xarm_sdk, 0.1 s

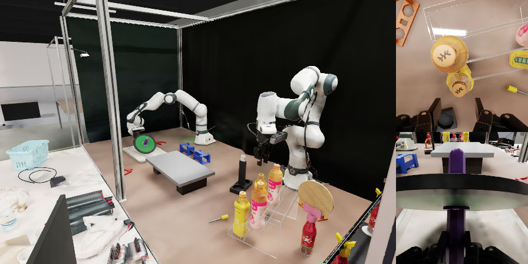R 575 -648 55, -1 90 -44, 100 1 0, 28. L 406 559 286, 0 0 -100, 99 10 0, 52. Camera 1284 1222 755, -56 -78 -28, -82 58 0
right.set_servo_cartesian([574.9, -648.0, 54.8, 179.9, -64.1, 90.9])
right.set_gripper_position(268)
left.set_servo_cartesian([406.5, 558.7, 286.4, 179.8, -0.2, 95.8])
left.set_gripper_position(501)

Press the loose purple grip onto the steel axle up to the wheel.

right.set_servo_cartesian([578.0, -650.6, 47.6, 179.1, -65.1, 91.2])
right.set_gripper_position(0)
left.set_gripper_position(502)
